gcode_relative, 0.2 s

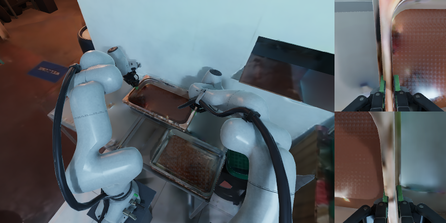R 623 144 120, -11 18 -98, -3 -98 -18, 17. L 634 615 122, 16 -20 -97, -4 -98 19, 17. Camera -90 -27 1066, 53 28 -80, 46 -89 0

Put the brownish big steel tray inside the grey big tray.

T1 G91 G1 X0.0 Y0.0 Z0.0 A0.0 B0.0 C0.0 S0.1
T2 G91 G1 X-0.1 Y0.0 Z0.3 A0.0 B0.0 C0.0 S0.0
